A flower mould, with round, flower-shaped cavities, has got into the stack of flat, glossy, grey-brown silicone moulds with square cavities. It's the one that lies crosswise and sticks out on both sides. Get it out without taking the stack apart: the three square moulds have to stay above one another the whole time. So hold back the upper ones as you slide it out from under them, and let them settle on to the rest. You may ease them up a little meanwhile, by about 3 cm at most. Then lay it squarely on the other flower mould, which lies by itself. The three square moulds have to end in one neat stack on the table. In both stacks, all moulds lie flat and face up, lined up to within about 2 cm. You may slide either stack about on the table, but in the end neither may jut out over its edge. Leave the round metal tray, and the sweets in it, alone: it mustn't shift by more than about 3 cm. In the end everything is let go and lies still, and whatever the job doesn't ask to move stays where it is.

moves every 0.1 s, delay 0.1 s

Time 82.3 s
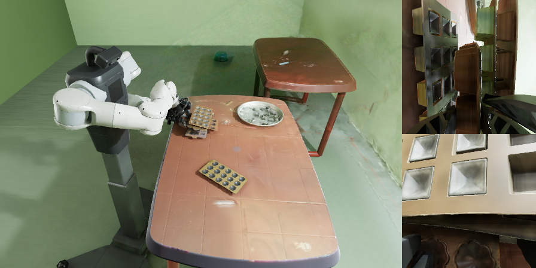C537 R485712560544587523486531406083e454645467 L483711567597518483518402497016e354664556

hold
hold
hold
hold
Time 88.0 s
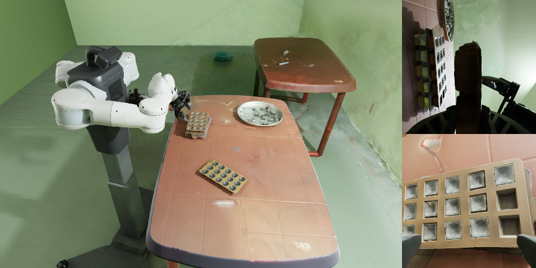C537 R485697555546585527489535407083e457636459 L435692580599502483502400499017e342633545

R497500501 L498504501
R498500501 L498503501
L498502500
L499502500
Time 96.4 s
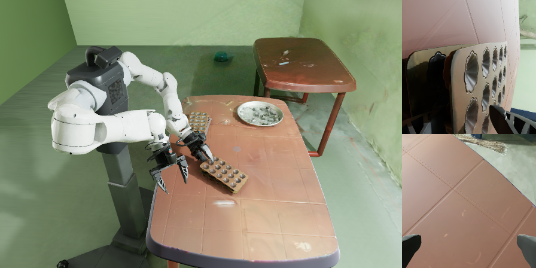C537 R481693419536581453421500439083e420603390 L516715477566547442535412469037e453666589

L491501509504501504500
L490500509
L490500509500500500500
L489500508499500499500
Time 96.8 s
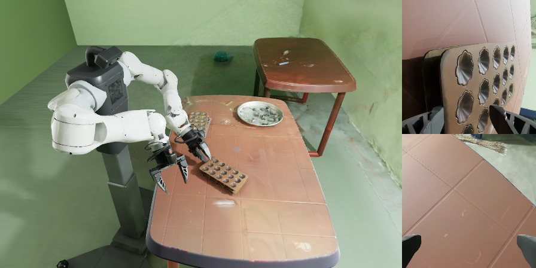C537 R481693419536581453421500439083e420603390 L513714480564552444539415465037e453663592

L490498508498500498500
L490497508
L490497508498500499500
L491495508498500497500
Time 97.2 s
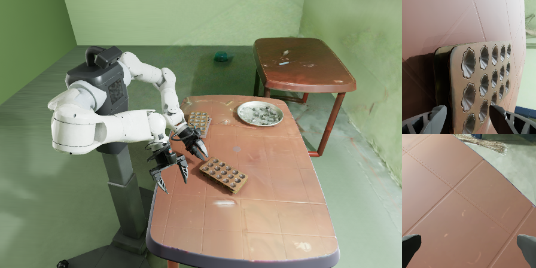C537 R481693419536581453421500439083e420603390 L509712483565549442536413468037e450662596

L493496507498500498500
L495494504497500498500
L495493504497500497500
L495493504498500497500
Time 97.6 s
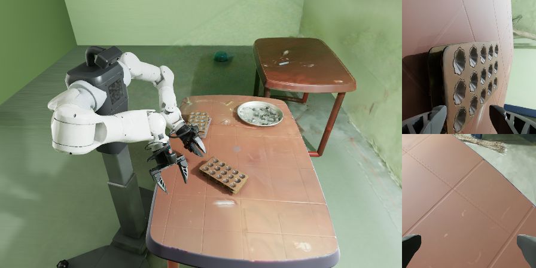C537 R481693419536581453421500439083e420603390 L507708485568543440532410472037e448660599

L496494504498500498500
L496493504497500497500
L497498503
L498502502
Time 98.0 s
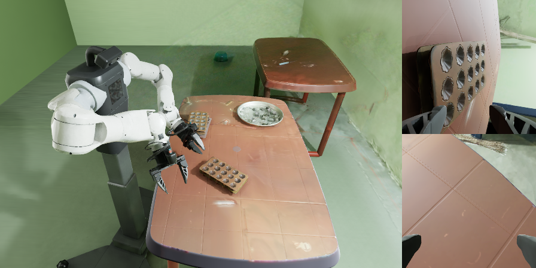C537 R481693419536581453421500439083e420603390 L506704486570537438527407475037e446659601

L499502501
L499503501
L500503501
L500503501
L500503501
L499502501
L499502501
hold
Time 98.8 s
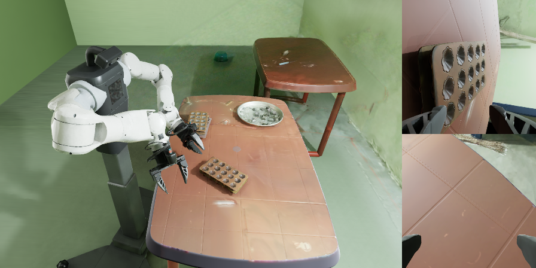C537 R481693419536581453421500439083e420603390 L506705486570537439527407475037e445659601

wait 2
L500498499e500501500
L499493494498501498500e498504499
L499484487495502495500e495509497
L497477483493503492500e491513496
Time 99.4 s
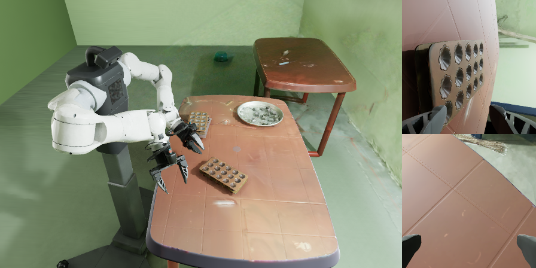C537 R481693419536581453421500439083e420603390 L505703485570535437525406477037e444660601

L498470483492503490500e487517495
L498465484491502489500e483520494
L499461488491501487500e478522493
L500460495491499485500e473522493
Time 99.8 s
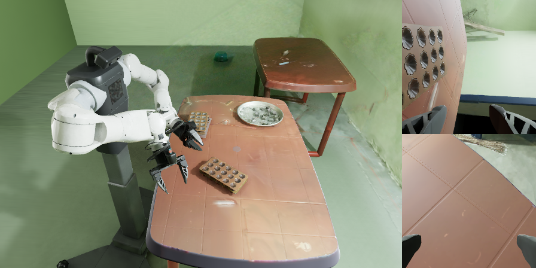C537 R481693419536581453421500439083e420603390 L505690478571516432509401487037e438668598

L503460504492497484500e467522493
L505464514495495484500e461521493
L507469525498492483500e455518493
L508477535501489483500e450514492
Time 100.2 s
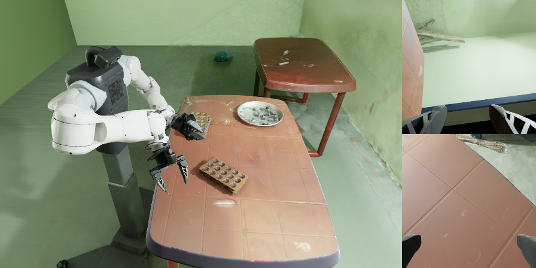C537 R481693419536581453421500439083e420603390 L506674481575491435485401495037e424676595

L507488544506487484500e446509492
L506499552511486486500e442502493
L503509558516485488500e441495493
L499518563522485491500e440488492
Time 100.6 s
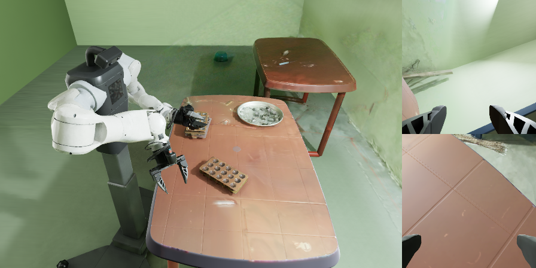C537 R481693419536581453421500439083e420603390 L509670500583480448464409478037e401679592

L494527566527486494500e440482492
L488534568530487497500e444475491
L482539570532489501500e447470491
L477541570534491504500e452466490
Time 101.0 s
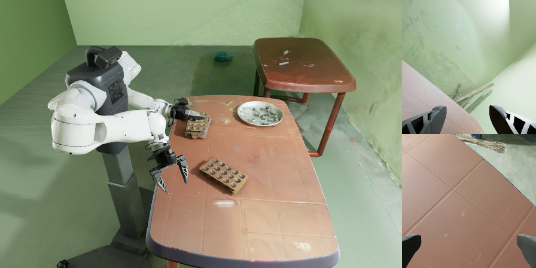C537 R481693419536581453421500439083e420603390 L505683528591493458466430437037e377671588

L472540570534493506500e458464490
L468536568533495508500e463463490
L466532565531496510500e469464489
L466525560528497510500e475466490
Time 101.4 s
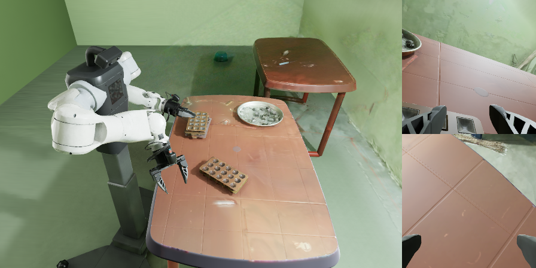C537 R481693419536581453421500439083e420603390 L493700557593520470478467408037e360656584

L468519552524498510500e481469491
L473513542520498509500e486475492
L480507531514499506500e490482494
L488503518508500503500e495489497
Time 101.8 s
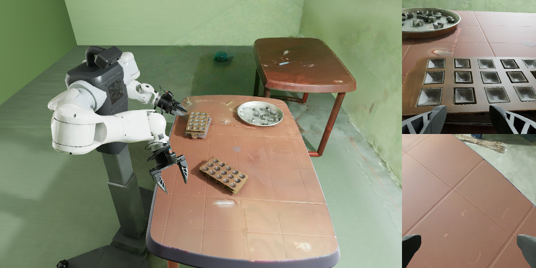C537 R481693419536581453421500439083e420603390 L481707577590541483483495402037e353645581

L495501507503500501500e498496499
hold
hold
hold
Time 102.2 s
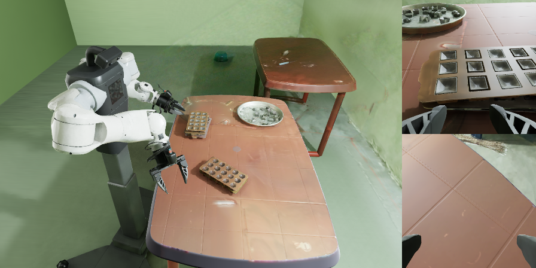C537 R481693419536581453421500439083e420603390 L478708580589544485483500401037e352643580

hold
L503504500
L506508499500501500500
L508510498500502500500
L508511498e504521493
L509511497500502500500e504523491
